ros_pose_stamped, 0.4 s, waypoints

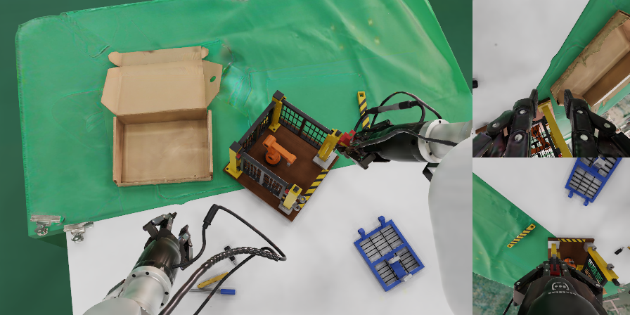R 430 -107 146, 36 34 -87, -69 73 0, 23. L 316 284 124, 56 -15 -82, 74 54 40, 32. Camera 148 184 988, 33 -5 -94, -15 -99 0
right_pose: {position: {x: 0.4302, y: -0.1072, z: 0.1459}, orientation: {x: -0.358, y: 0.899, z: 0.094, w: 0.236}}
right_gripper: {position: 0.0231}
left_pose: {position: {x: 0.3161, y: 0.2845, z: 0.1236}, orientation: {x: 0.472, y: 0.828, z: 0.078, w: 0.292}}
left_gripper: {position: 0.0324}

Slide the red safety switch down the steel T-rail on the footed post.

right_pose: {position: {x: 0.4302, y: -0.1074, z: 0.1367}, orientation: {x: -0.359, y: 0.898, z: 0.094, w: 0.236}}
right_gripper: {position: 0.0000}
left_pose: {position: {x: 0.3161, y: 0.2845, z: 0.1236}, orientation: {x: 0.473, y: 0.828, z: 0.077, w: 0.292}}
left_gripper: {position: 0.0326}
